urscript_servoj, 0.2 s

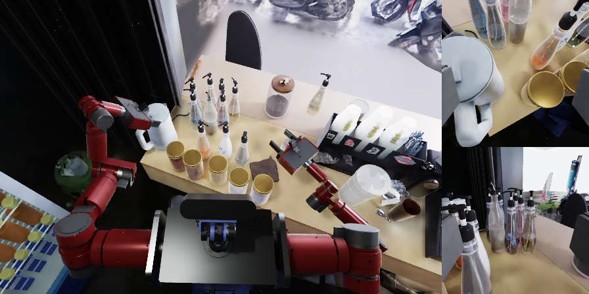R joints 117 -59 45 109 3 -16 -142, 472 -241 299, 75 66 4, 66 -75 0, 78. L joints -148 -88 104 -102 -43 116 3, 526 301 355, 40 -50 -77, -74 -67 5, 78. Camera -128 -8 1232, 51 1 -86, 3 -100 0
servoj([2.0465, -1.0321, 0.7776, 1.9069, 0.0478, -0.2717, -2.4853]) # right
rq_move(1) # right
servoj([-2.5771, -1.5400, 1.8179, -1.7780, -0.7476, 2.0279, 0.0562]) # left
rq_move(0) # left

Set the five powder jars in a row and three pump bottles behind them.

halt
